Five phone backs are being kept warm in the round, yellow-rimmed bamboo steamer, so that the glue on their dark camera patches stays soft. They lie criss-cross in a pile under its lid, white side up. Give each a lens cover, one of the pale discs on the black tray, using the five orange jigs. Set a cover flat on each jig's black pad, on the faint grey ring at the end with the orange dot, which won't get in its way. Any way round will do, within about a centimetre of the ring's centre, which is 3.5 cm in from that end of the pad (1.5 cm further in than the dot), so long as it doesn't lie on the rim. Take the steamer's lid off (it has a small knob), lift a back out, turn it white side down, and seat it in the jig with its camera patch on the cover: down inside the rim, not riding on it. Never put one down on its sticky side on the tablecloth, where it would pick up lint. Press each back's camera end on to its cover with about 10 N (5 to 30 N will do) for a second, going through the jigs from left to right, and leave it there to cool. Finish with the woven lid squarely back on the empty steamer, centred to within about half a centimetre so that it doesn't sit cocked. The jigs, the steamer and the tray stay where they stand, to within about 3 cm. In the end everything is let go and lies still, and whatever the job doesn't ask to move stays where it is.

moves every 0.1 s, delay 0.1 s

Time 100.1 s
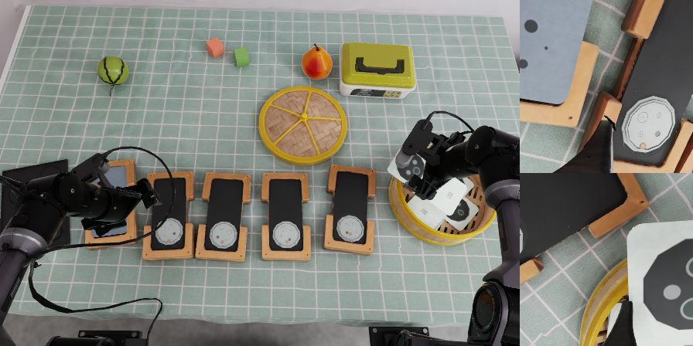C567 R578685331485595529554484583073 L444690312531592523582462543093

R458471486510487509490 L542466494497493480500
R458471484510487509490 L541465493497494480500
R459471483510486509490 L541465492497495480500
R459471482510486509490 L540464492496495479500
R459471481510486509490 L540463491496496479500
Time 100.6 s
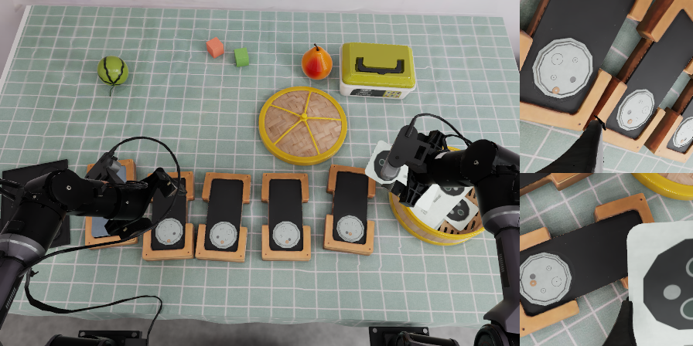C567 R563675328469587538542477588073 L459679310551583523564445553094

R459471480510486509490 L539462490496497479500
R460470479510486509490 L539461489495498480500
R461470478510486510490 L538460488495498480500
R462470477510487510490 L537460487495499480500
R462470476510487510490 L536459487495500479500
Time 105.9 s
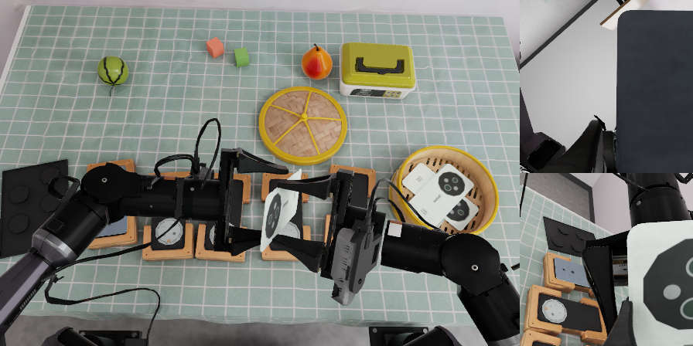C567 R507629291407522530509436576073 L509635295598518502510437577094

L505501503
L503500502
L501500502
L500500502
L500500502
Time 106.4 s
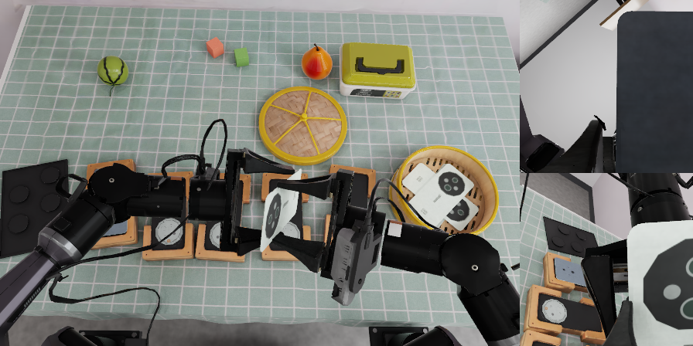C567 R507629291407522530509436576073 L511635296598518502510437577094

L500500502
L500500502500499500468
L500500501500499500468
L500500500500500500481
L500499501500499499490
L500499501500499499490
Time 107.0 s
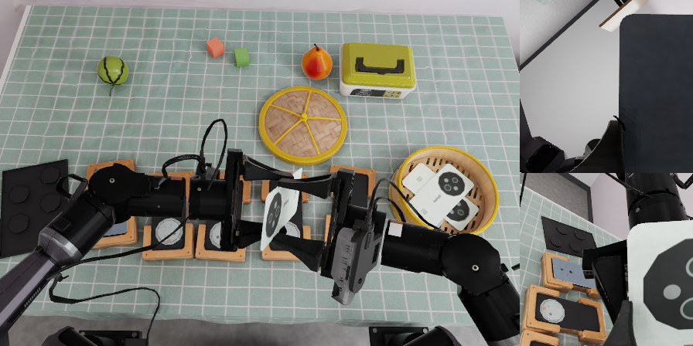C567 R507629291407522531510436576073 L511635296598518503510437577073

L500500501500499500490
hold
hold
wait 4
R499501500500500500518
R499500500500500500518
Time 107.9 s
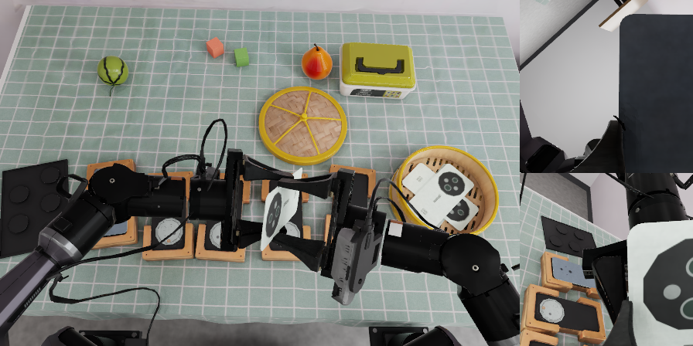C567 R507629291407522530510435576077 L511635296598518503509437577073

R500501500500500500512
L499500497
L499500496
L499500496
L499500497
L499500497
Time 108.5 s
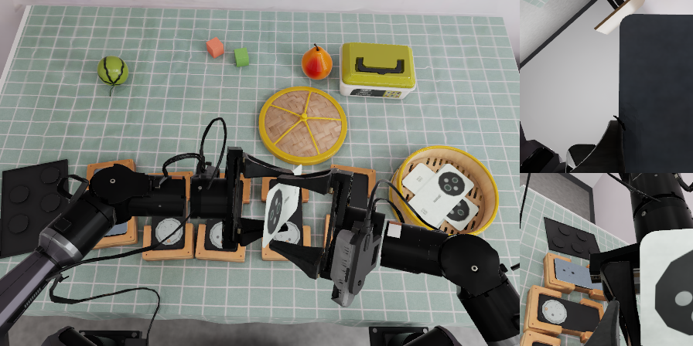C567 R507629290407522530509436576089 L511635297598518504508437577073

R508498498 L492503501501501501490
R515496496 L485506504502501502490
R523500501495502499500 L478515508505502508490
R526504506490504498500 L474523509509503513490
R522512517485508497500 L473529510512504518490
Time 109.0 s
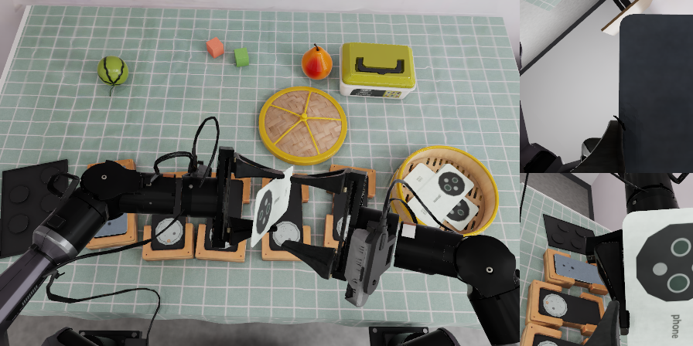C567 R512629291408523531510438578089 L507638298598522503512437576073

R517515524482511496500 L473530511514504520490
R516518530480513495500 L473531512514505521490
R517522533479515495500 L473533513514505522490
R518524533479515495500 L472534514514505522490
R519524533480516495500 L472535515514504522490
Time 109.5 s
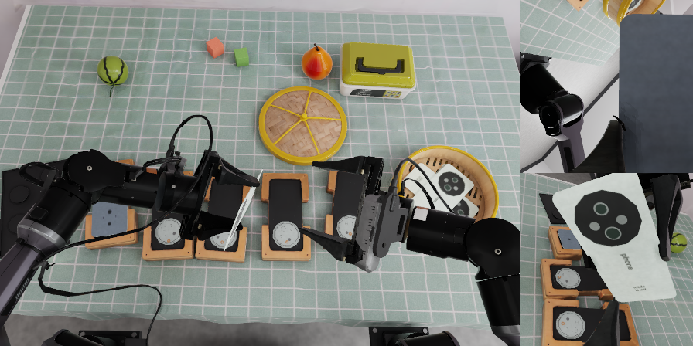C567 R520636300415537537522462590089 L494651301587549503537431561073

R521523532480516495500 L472535516514504522490
R522523531480516496500 L472534517514504522490
R524522530481517496500 L472534518514504522490
R524523529481517496500 L471534519514504522490
R526522527481518496500 L471534520515504522490
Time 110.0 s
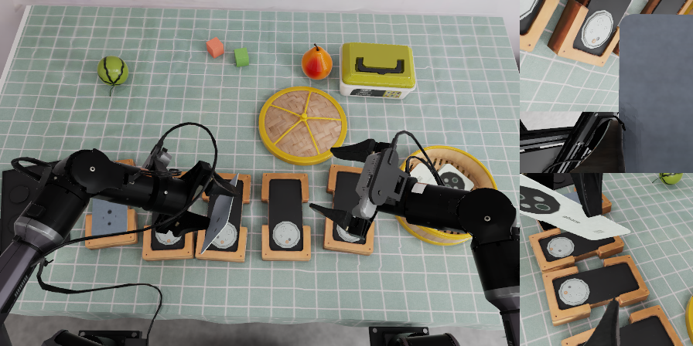C567 R527646311426553541541487590089 L483664304569572507561436546073

R527522527482518497500 L471535520515504522490
R529522526482519497500 L471536519514504523490
R529523524483519497500 L472536518514504523490
R530522523483519497500 L472535517514504523490
R531522522484520497500 L472535517514504522490
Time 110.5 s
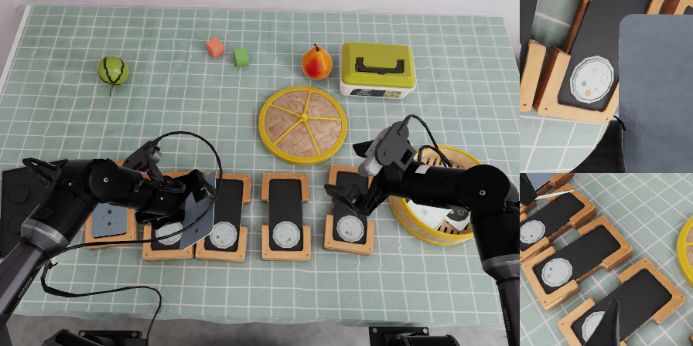C567 R537656319438566542562509578089 L471677310546587519581451531073

R533521522484520497500 L472534518514504522490
R534522521484521497500 L472533518515504522490
R535521520485521496500 L473532518515504522490
R535521519485521496500 L473531518515505521490
R536520518486521496500 L475529518514505520490
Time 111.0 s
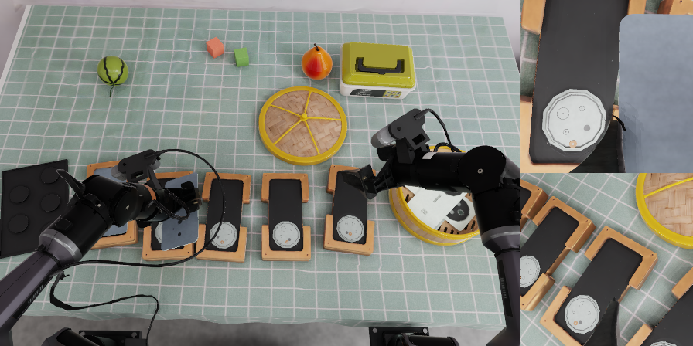C567 R549665326451578540581523554089 L459691314520592533594473518073

R537520517487522497500 L477527518513505519490
R538520515487522497500 L480525516512504517490
R538520514487522497500 L483523515511504516490
R539519513488523496500 L487520513510504513490
R539519512488523496500 L490518512509504511490
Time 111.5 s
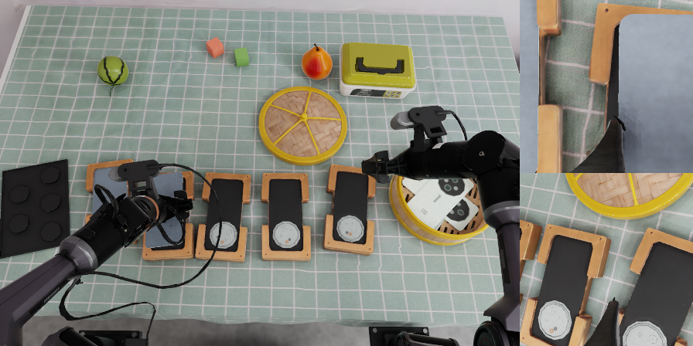C567 R562673330465587535593529522089 L449700319499589546599495512073

R540519511489523496500 L496517509506504507490
R541518511489523495500 L501518506504503505490
R541518509490523495500 L505518503502503502490
R541518508490523495500 L507517502
R542518507490524495500 L507514501
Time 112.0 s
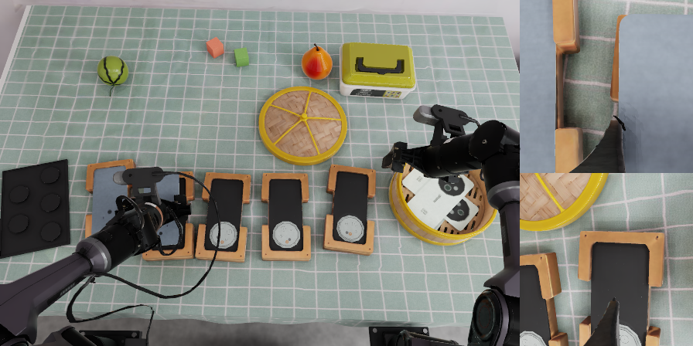C567 R575682332477594527596527488089 L447706321493586551599502510073

R543517507491524495500 L507512501
R543517505491524494500 L507511500
R542517504492524494500 L507510500
R542516503492524494500 L507508500
R540514502493522494500 L505506500
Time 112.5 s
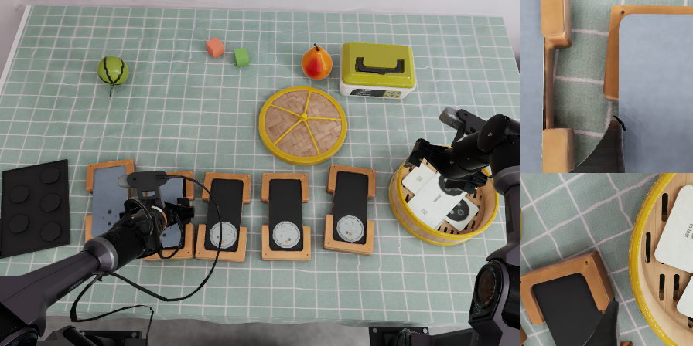C567 R589690332489598517587518454089 L448709321494586551599501510073

R532510503496516494500 L505505500
R527508502497513494500 L504505500
R524507502498512495500 L504504500
R524506503498511495500 L504504500
R522505504499510495500 L503504500
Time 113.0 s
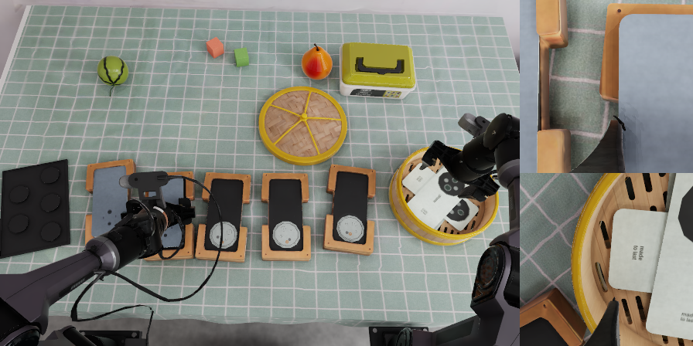C567 R598694331496599511577510437089 L448710321494586551600501509073

R519503504500507496500 L502502500
R517502504500506496500
R516502504500506496500
R516502504500506496500
R517502503500506496500
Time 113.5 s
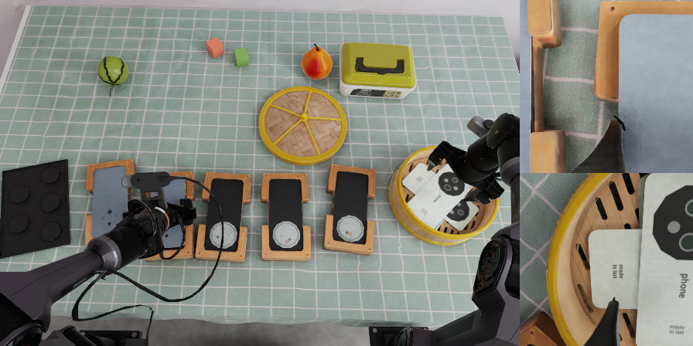C567 R601696331499600508571506430089 L449710321495586551600501508073

R515501503500505496500
R512500504501503496500
R510499504501502497500
R509499505501501497500
R508499505502500497500
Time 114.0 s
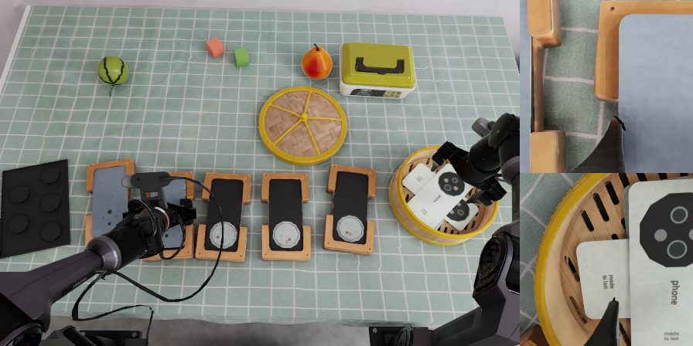C567 R603696331500600507568505427089 L449710321495586551600501508073

R508499504502500497500
R507499504
R505499502
R502499502
R501500501
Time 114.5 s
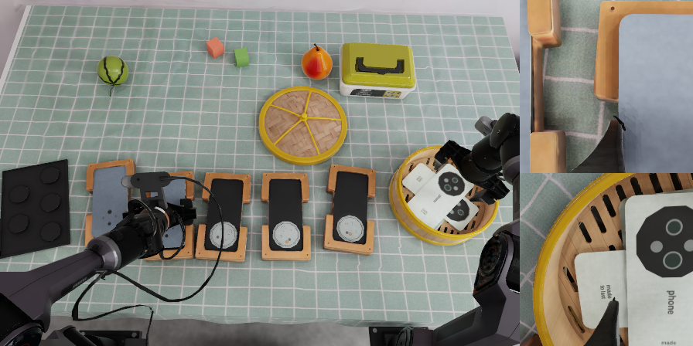C567 R605696332503600508568504427089 L449710321495586551600501508073

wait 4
L501501499
hold
L501502499
L500502499
L499502499
hold
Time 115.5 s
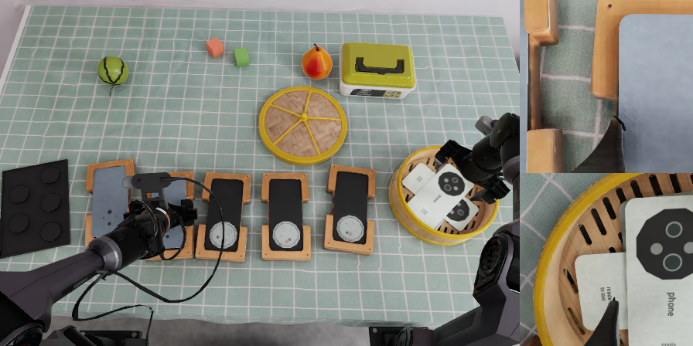C567 R605696332503600508568504427089 L449711321495586551600501508073

hold
hold
hold
hold
R502507503497500501500 L500500500500500500514
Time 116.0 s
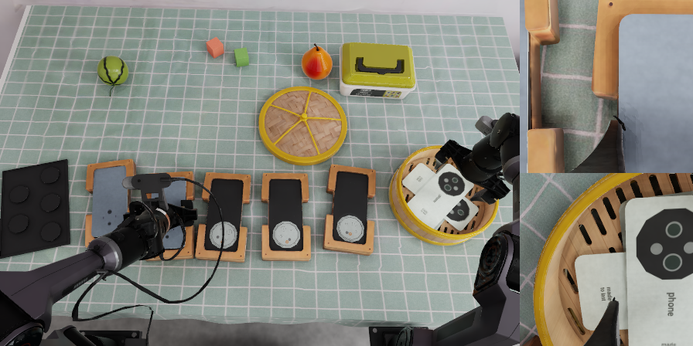C567 R605696332503600508568504427089 L449711320495586551600501508073

R505514505495500502500 L500500500500500500513
R506523506493500503500 L500500500500500500509
R505528504493500503500
R502527501494500502500 L500495499
R500523500496499502500 L500489499
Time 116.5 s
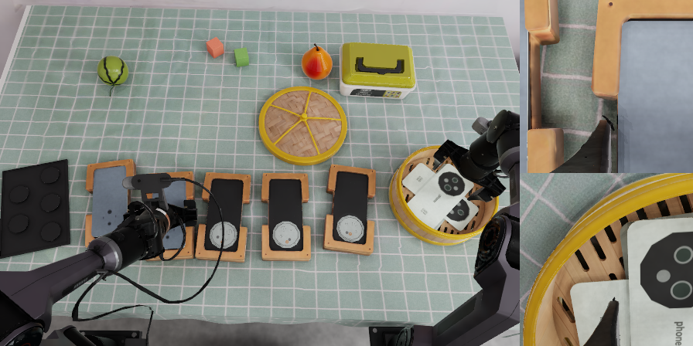C567 R608705334500600501567501426089 L449711320495586551600501508085

R499515500 L501489494496500500500
R499512500 L502489490493500499500
R499510498 L502491485489500498460
R498511497 L502493481487500498460
R498508497 L502494479485499498460
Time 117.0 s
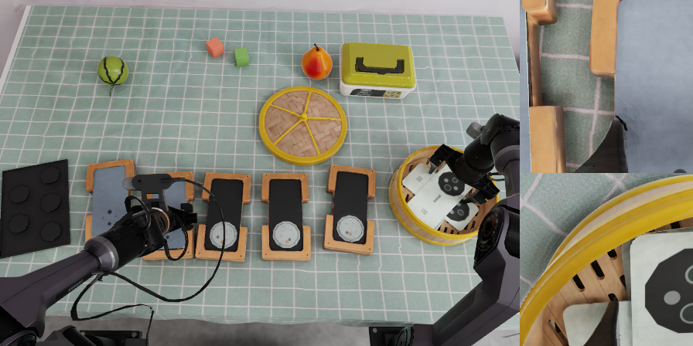C567 R608710335500600500568500426089 L450710315496591540600501507052

R497506497 L501495478484499498468
R497503497 L501494485489499498481
R497503497 L501496489492500498494
R497503497 L502498492494499498500
R497503497 L502501496497500498500
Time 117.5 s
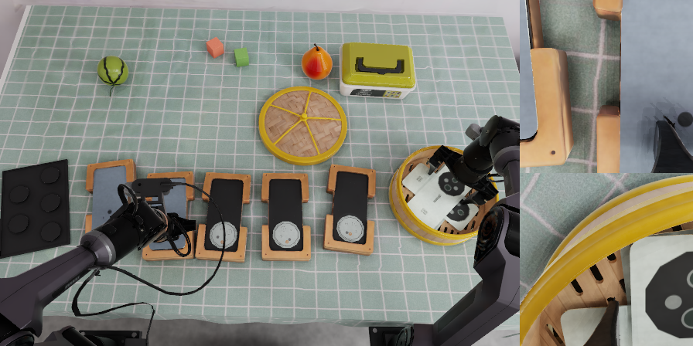C567 R608711335500600500568500426089 L450710308496597525600502507021

R498503497 L501504498
R498503497 L500505500
R498503497499500500473 L499507499
R498503498499500500473 L499508499
R497502499499500501484 L499510499
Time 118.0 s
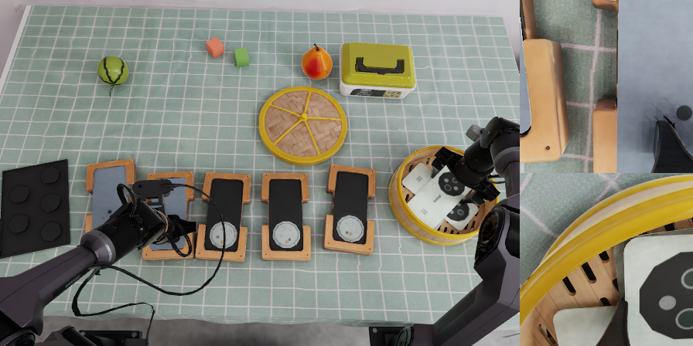C567 R609711334501600500568500427073 L450711307497597524600501507021

R497502500499501501490 L499511499
R497502500499500501490 L499511499
R497502500499500501490 L499510499
R497502500 L499510499
R498502500 L499510499
R498502500 L499510499
R498502500 L499510499
R498502500 L499510499
R498502500 L499510499
R498502500 L499510499
R498502500 L499511499
R498502500 L499510499
R498502500 L499510499
R498501500 L499510499
R498502500 L499510499
R498502500 L499510499
R498502500 L499510499
R500494501501500500490 L499502499
R502486502503500499490 L499495499
R502473502506500498490 L502483498498498498500
R502461503509500497490 L505471496497496496500
